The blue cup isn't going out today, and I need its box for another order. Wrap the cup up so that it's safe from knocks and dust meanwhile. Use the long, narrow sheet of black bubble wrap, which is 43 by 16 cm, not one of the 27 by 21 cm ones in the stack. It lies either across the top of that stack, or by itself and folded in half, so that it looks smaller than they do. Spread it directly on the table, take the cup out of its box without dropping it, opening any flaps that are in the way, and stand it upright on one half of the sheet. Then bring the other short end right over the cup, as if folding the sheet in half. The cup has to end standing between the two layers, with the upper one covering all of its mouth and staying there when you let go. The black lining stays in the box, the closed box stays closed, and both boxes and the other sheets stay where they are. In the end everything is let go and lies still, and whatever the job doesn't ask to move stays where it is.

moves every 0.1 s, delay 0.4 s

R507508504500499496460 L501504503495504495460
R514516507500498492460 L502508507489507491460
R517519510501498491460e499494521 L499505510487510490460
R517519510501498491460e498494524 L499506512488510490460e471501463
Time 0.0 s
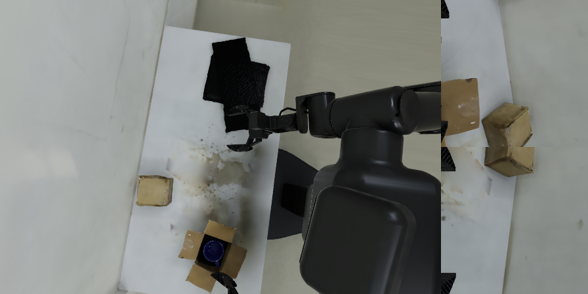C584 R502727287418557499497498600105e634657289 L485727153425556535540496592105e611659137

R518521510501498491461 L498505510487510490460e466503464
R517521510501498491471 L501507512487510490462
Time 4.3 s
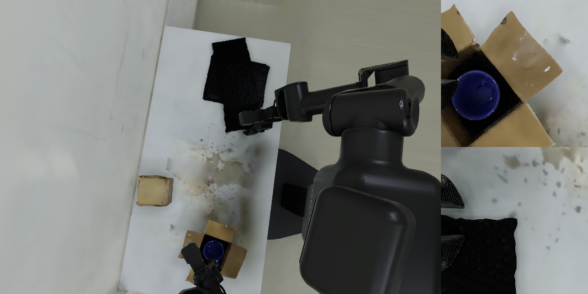C584 R526779299458591493483500598031e618668307 L488743165491599494584511553023e522655111

R500500499500500500470
R500500499500500500470
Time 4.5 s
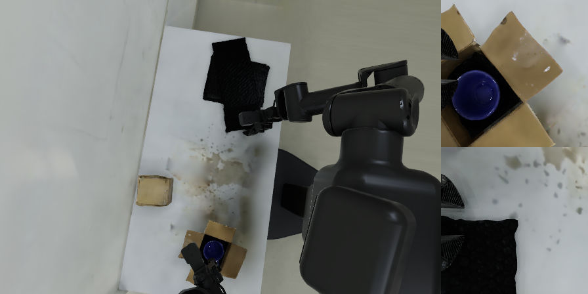C584 R526780299458591493482500598031e618668307 L488743165491599494584511553023e522655111

R500500499500500500479
R500500500500500500493
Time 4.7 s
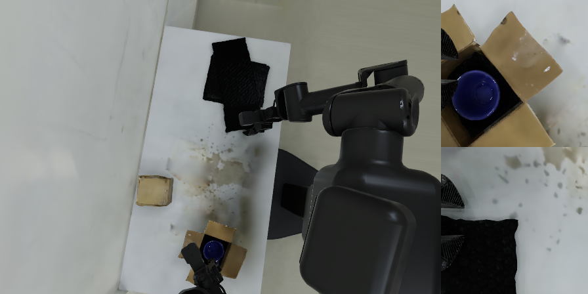C584 R526780299458591493482500598031e618668307 L488743165491599494584511553023e522655111

R500500500500500500493
R500500500500500500493
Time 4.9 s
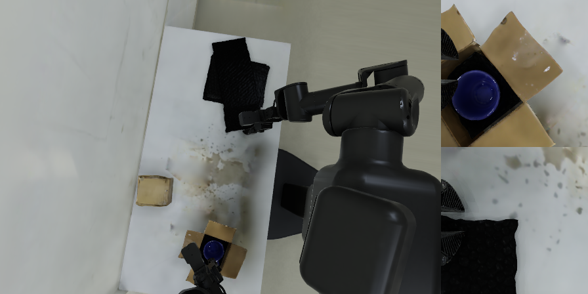C584 R526780299458591493482500598015e618668307 L488743165491599494584511553023e522655111

R500478500
R500455500
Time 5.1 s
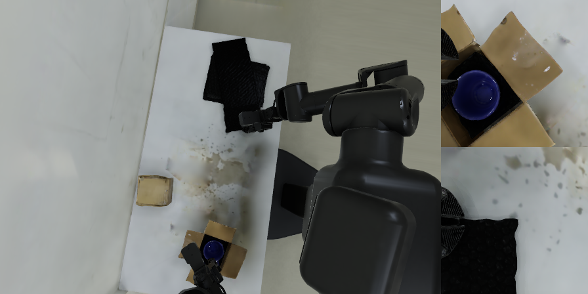C584 R526780299458591492482500598008e618668307 L488743165491599494584511553023e522655111

R499465502
R500488502
R503500501
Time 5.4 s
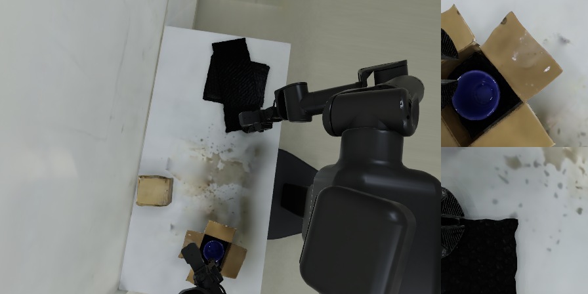C584 R526779299459591492482500598008e618667307 L488743165491599494584511553023e522655111

hold
hold
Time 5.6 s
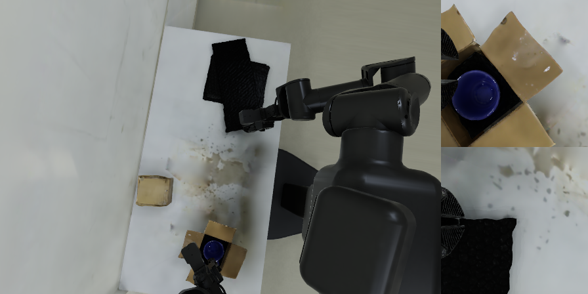C584 R525768299458590492482500598008e621665308 L488743165491599494584511553023e522655111

hold
hold
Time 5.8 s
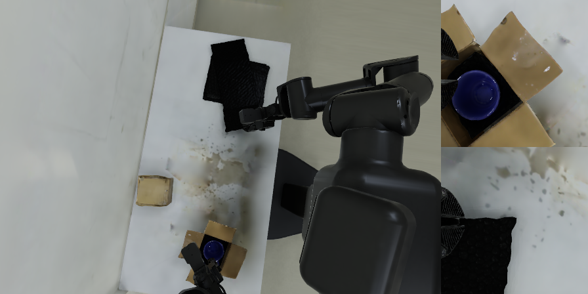C584 R526769299458590492482500598008e621664308 L488743165491599494584511553023e522655111

hold
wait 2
R495501486500499500493 L500504501
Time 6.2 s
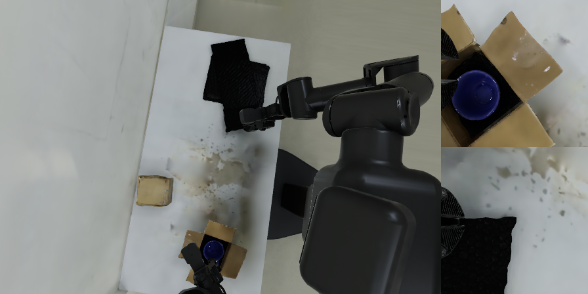C584 R526769299458591492482500598008e621664308 L488743165491599494584511553023e522655111

R490502472500497500493 L499508501
R486501464499496500493 L500510502
R485501464499497500493 L501510502500499499500e493493499
R484500463499497501493 L501510502e491490499
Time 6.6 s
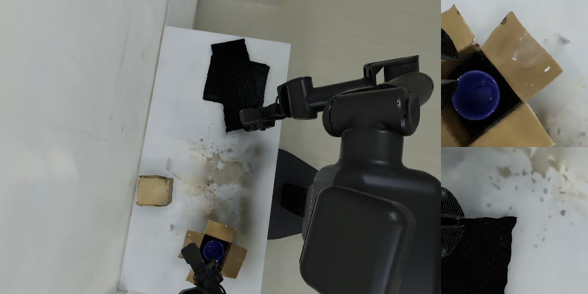C584 R526769298459591493482499598008e621665308 L488743165491599494584511553023e522655111

R484500462499496501493 L498509498
R485501462499496501493 L498510500
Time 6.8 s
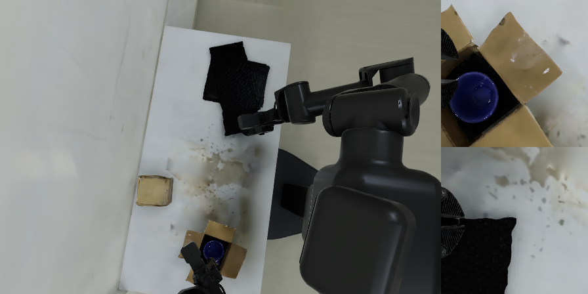C584 R525769293459591492480499598008e620666307 L487745165491599494584511553023e522655112

R484501461499496501493 L499510502
R486501463499496500493 L500510503501499500500e494495501
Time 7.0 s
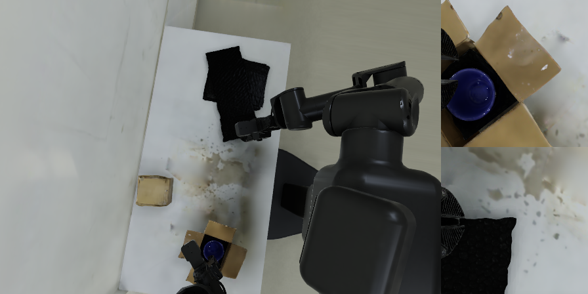C584 R523770287460591491478499598008e617669305 L488747166491599495584510553023e521655112

R486501463499497500493 L501510501e493493500
R485501463500497501493 L500510497
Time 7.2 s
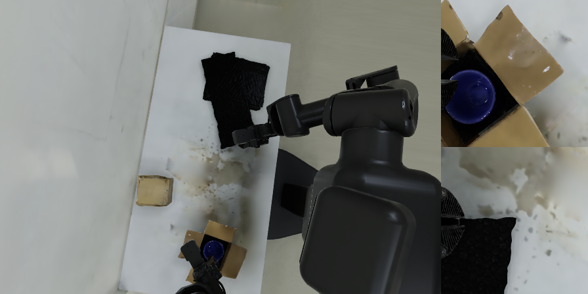C584 R520770280460591490475500597008e615672303 L487749166491599494584510553023e519654112

R486501462499496501493 L499510498
R486501462499496500493 L499510500
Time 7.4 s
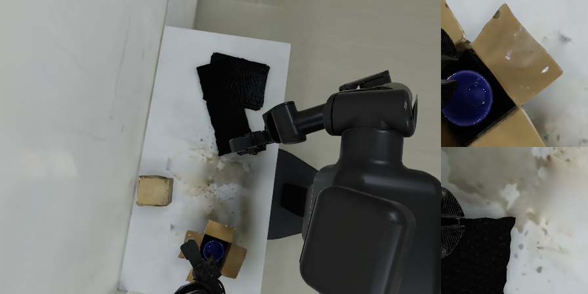C584 R518770273460591489473500596008e612675301 L487750166491599495584510554023e519654112

R485501463500496500493 L500510500
R485500463499496501493 L501510500
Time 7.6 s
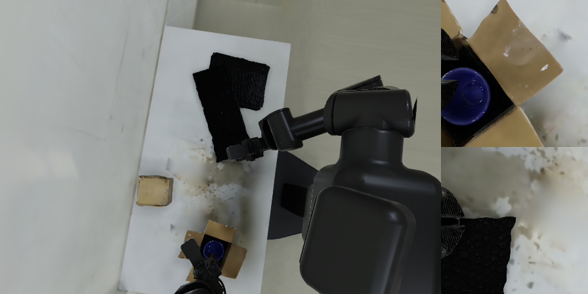C584 R515771266460591488471500596008e609678298 L487752166491599495583510554023e518652112

R485501463499496501493 L501510500e494498503
R486502463500497500493 L501511501e493498504
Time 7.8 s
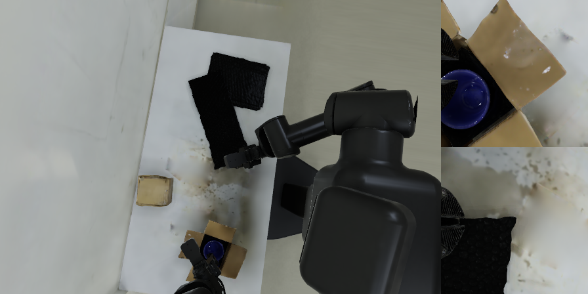C584 R513771258461591487468500595008e605681294 L486755166491599495583511554023e518653112

R486500463500497500493e476510489 L500510499
R486500463499496501493e475509491 L499510499
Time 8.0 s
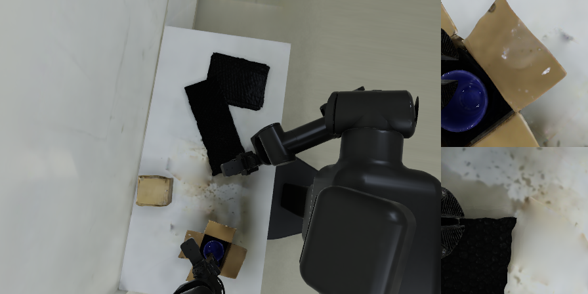C584 R510771250461591486466500594008e601683291 L486756166491599495583511554023e517653113

R484501465500495501493 L500510500
R486501466500496501493 L500509500
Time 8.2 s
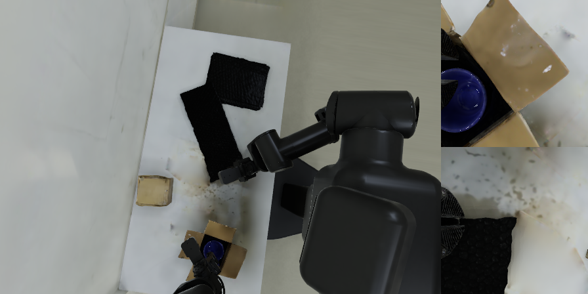C584 R508772246461591485464500593008e599685289 L486758166491599495583510554023e517653113

R490499477 L502507501
R493502483 L501509501
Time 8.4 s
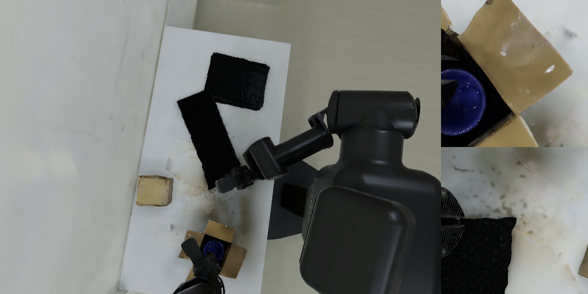C584 R506772238462591484463500593008e594687286 L486760166491599495583510554023e516653113

R493505484500498500493e483503500 L501512500
R494503484e482503504 L501510499
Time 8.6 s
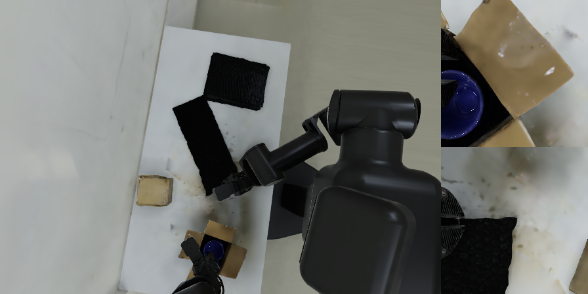C584 R504773232462591483460500592008e590688284 L486762165491599495583510554023e516653114

R494506495 L502507499
R497509498 L501506500
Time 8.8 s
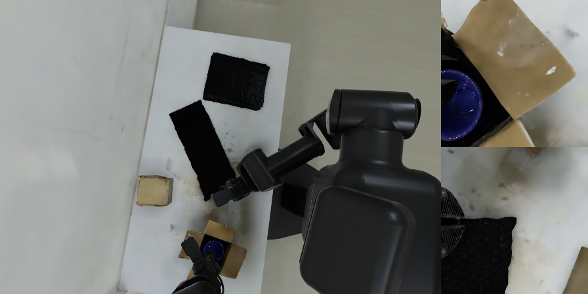C584 R502773228462591483459499591008e587689281 L485763166491599495583510554023e516654114

R500510499 L501506500
R499508499 L501505500
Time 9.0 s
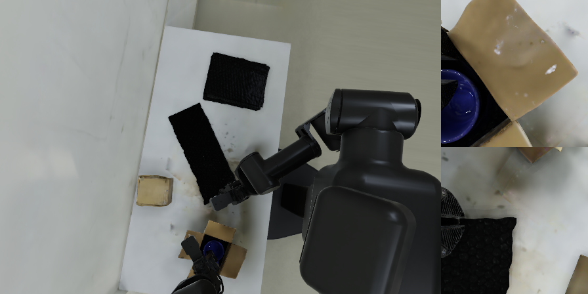C584 R501774224462591482458500591008e585690281 L485766165491599495583510554023e516655115

R499506498e491501509 L501504499
R498506498e489501510 L501504499
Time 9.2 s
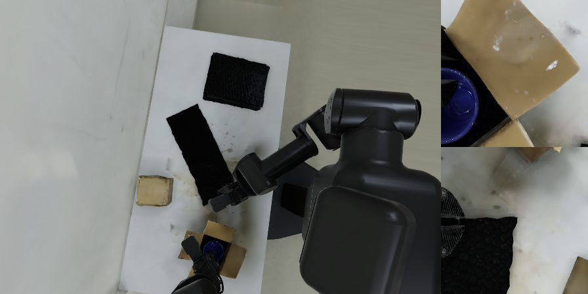C584 R501776224462591482458500591008e583690282 L485766165491599495583510554023e516655115

R497506501 L501504499
R498506499 L501504500
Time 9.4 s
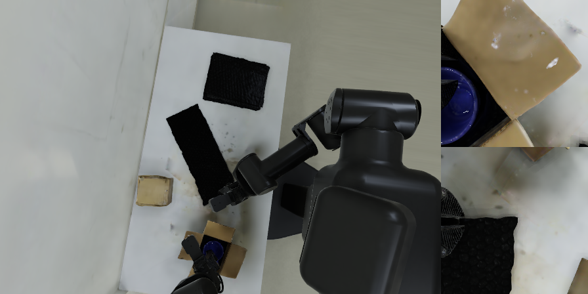C584 R501777224462591482458500591008e583690282 L485767165491599495583510554023e516655116

R499504499 L501503500
R499501499 L501502500
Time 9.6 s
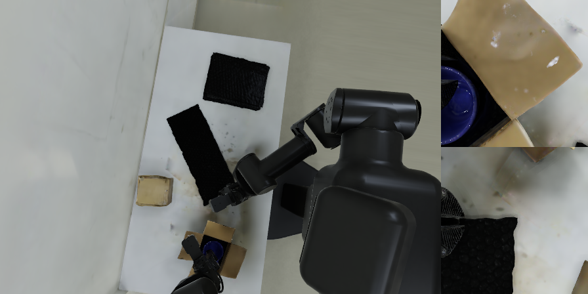C584 R501778223462591482458501591008e581690283 L485768165491599495583510554023e516655116

R498499498e495500505
R499499498e495500505
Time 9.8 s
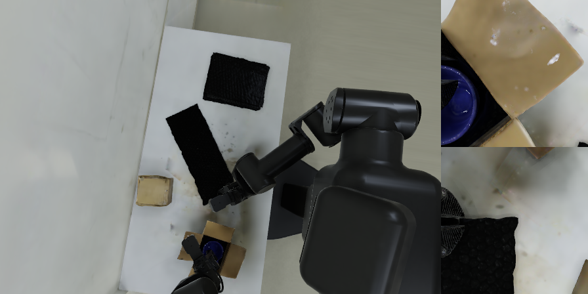C584 R500780224462591482458500591008e580690284 L485768165491599495583510554023e516656116

R498500500
hold
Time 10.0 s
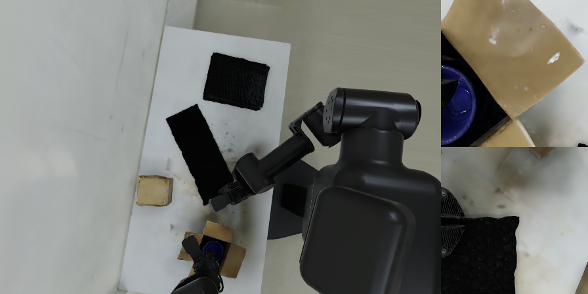C584 R501780224462591482457500591008e580690284 L485768165491599495583510554023e516656116

hold
hold
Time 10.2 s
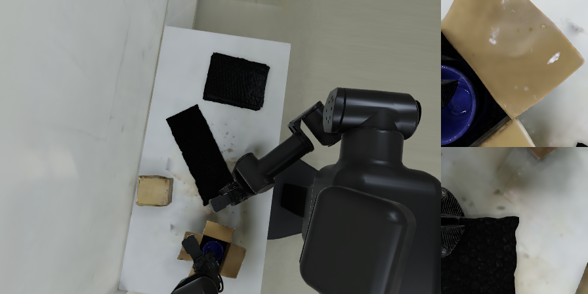C584 R501780223462591482458500591008e579690285 L485769165491599495583510554023e516656116

hold
hold
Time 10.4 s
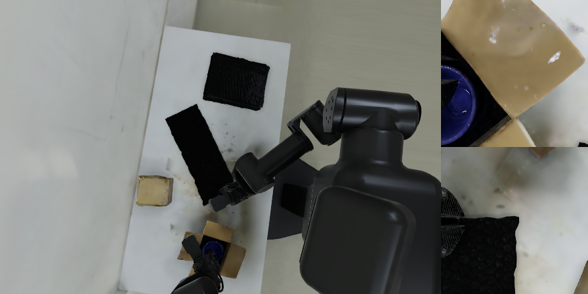C584 R500780224462591482457500590008e579690285 L485769165491599495583510554023e516656116

hold
hold
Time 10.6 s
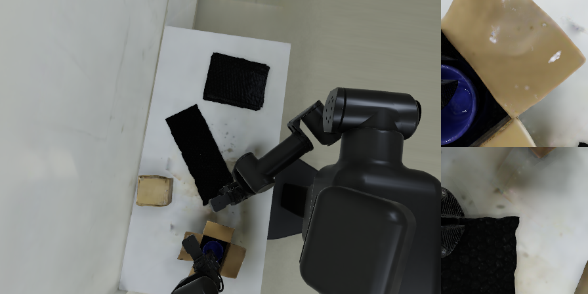C584 R500780223462591482457500590008e579690285 L485769165491599495583510554023e516656116

L500500500500500500477
L500500500500500500477
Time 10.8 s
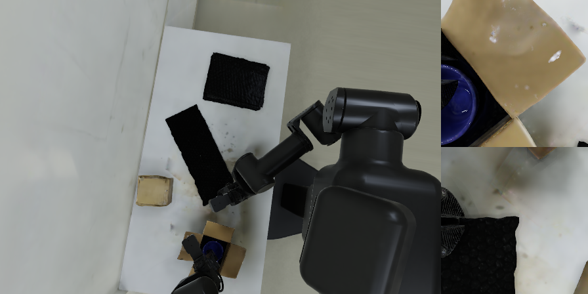C584 R500780223462591482457500590008e579690285 L485769165491599495583510554023e516656116

L500500500499500500484
L500500500499500500486
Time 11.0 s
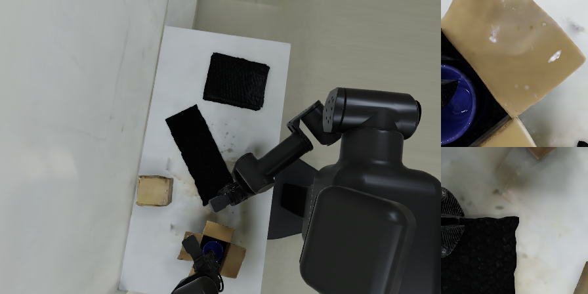C584 R500780223462591482457500590008e579690285 L485769165491599495583510554023e516656116

L500500499500500500486
L500500499500500500486
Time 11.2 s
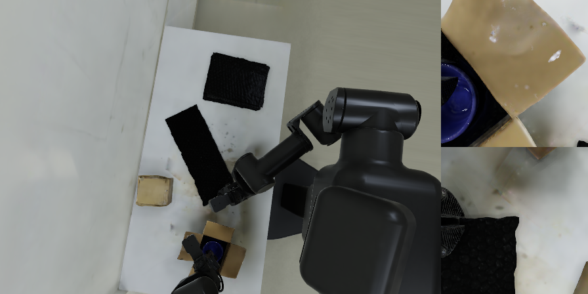C584 R500780223462591482457500590008e579690285 L486769165491599495583510554015e516656116

L500493500503500494490
L501486500507500489490
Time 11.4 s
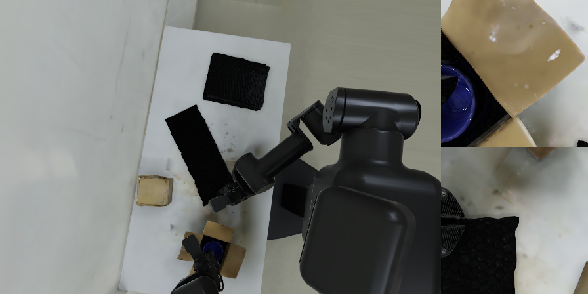C584 R500780223462591482457500590008e579690285 L486769165491599494583510554014e516656116

L496482498508500488487
L495481497508500488491
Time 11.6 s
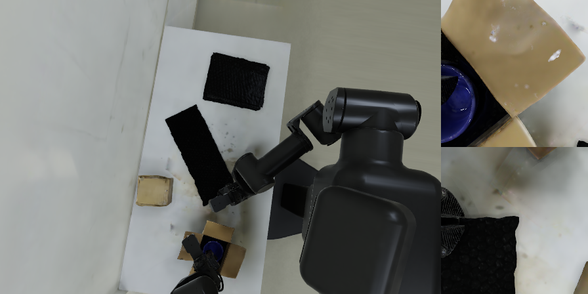C584 R500780223462591482457500590008e579690285 L486769165491599495583510554014e516656116

L495475500507500490491
L494469498504499493491
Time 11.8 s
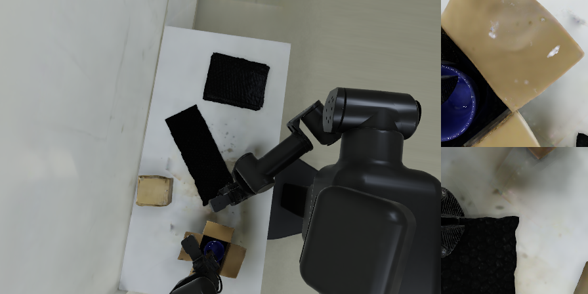C584 R500780223462591482457500590008e579690285 L487767166498600498584502554011e515655116

L496459500502500497491
L496451503
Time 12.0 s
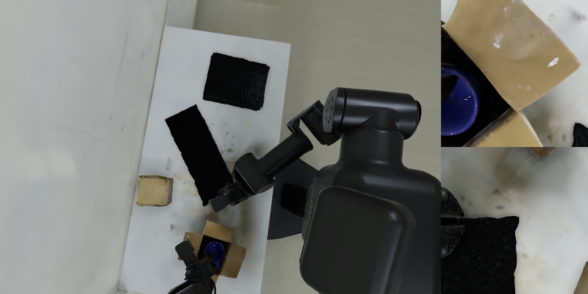C584 R500780223462591482457500590008e579690285 L487764166508600505584491554009e514651114

L495448503
L495448503
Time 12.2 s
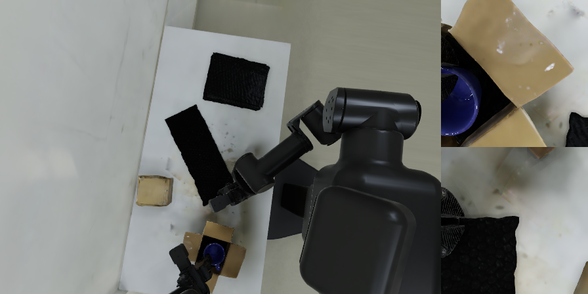C584 R500780223462591482457500590008e579690285 L487759165515598509583483554009e512648113

L495468502
L495488502
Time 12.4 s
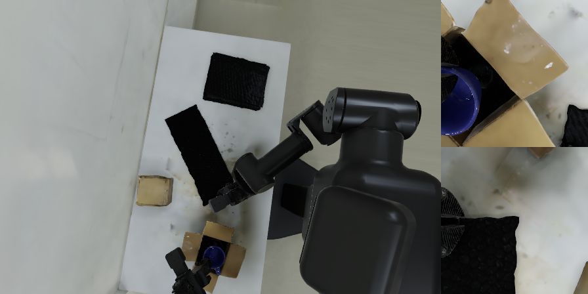C584 R500780223462591482457500590008e579690285 L488749165518598509582480554009e512643111

L499498501
L500498501
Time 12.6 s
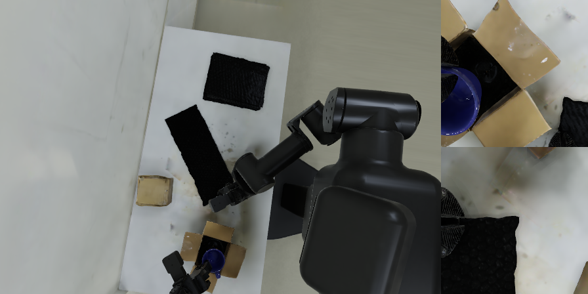C584 R500780223462591482457500590008e579690285 L487741165517598510582480554009e512640109

hold
hold
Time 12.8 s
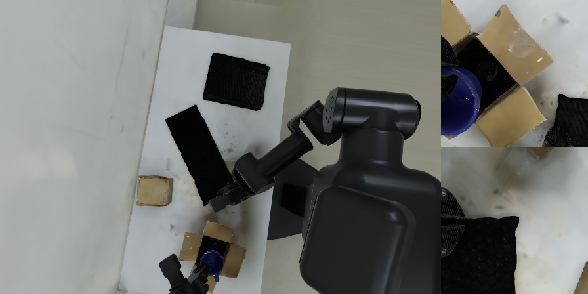C584 R500780223462591482457500590008e579690285 L486736165516598510582481554009e512638108

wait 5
R497486506500500500523 L500499509500495500491
R495473512500500500523 L501498517500490500491
R491465516500501501520 L501499521501488500491
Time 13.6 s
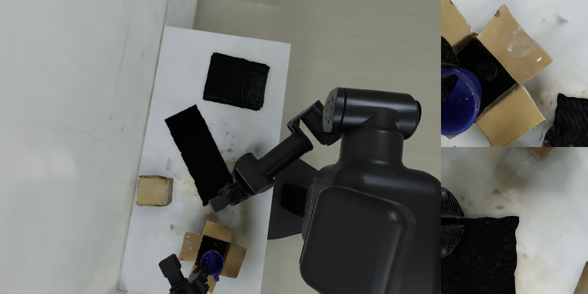C584 R500780223462591482457500590008e579690285 L486736166516598510582481553009e512638108

R492473518500501500508 L501499524501485500491
R491480519e496497517 L501499529501483499491e494501506
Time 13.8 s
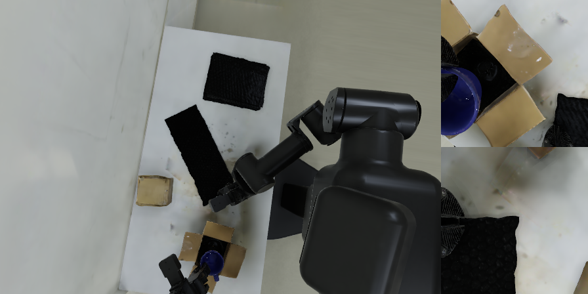C584 R501779224463591482457500590010e579690286 L486735167516598510581481556009e512639109

R489488527e492496524 L502499527501485499491e493500505
R483491535 L501500520499488499491
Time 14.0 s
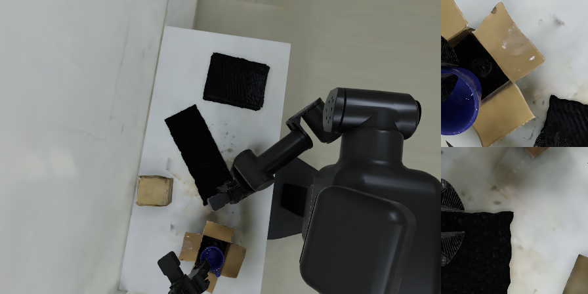C584 R499774226462591482457500590026e579690287 L486735170515598511577481560009e512640110

R483494537 L501499519500489499491
R488496523 L501500513500493500491
